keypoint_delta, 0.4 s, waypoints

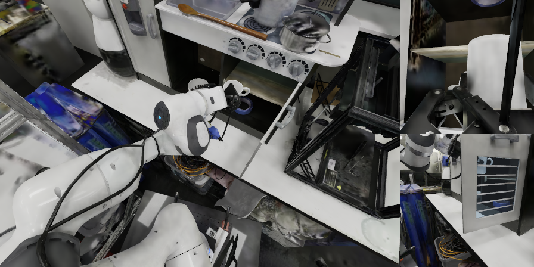R 117 524 490, 63 44 64, -71 -1 70, 68. Camera 857, 0 86 51, 100 0 0

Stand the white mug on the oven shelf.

R587503573471501527528503471
